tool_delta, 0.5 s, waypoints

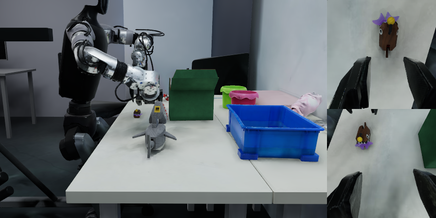R -53 196 1037, -8 57 82, 100 1 9, 61. L -101 201 1163, 1 100 -9, -100 1 -1, 40. Camera 272, 0 20 98, 100 0 0

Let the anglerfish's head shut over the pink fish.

R500500500500500500442 L508504535500501502501
